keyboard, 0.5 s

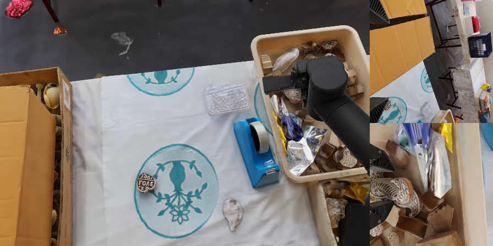R 379 901 428, 25 96 14, -7 -13 99, 49. L -424 498 30, 27 57 77, 94 0 -33, 108. Camera 949, 0 94 35, 100 0 0

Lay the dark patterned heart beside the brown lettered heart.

R> a24 r54 w11 i3 q7 j1 z5
